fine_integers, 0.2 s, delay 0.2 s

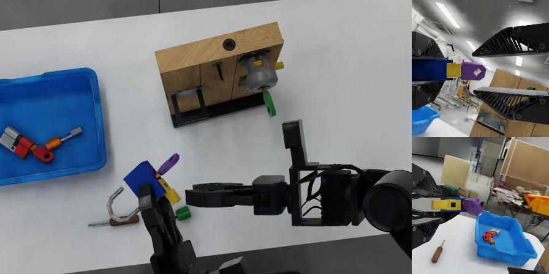R 334 45 254, 14 94 -31, 28 -34 -90, 35. L 354 128 233, 96 22 18, 25 -33 -91, 28. Camera 233 38 1178, 22 -2 -98, -11 -99 0
33369,4546,25403,-18909,-1742,-3220,3497,35388,12779,23287,-13699,7149,-14140,2793

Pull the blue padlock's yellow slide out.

32520,4769,25423,-18799,-1223,-3435,3388,35327,12890,23246,-13693,7109,-14119,0
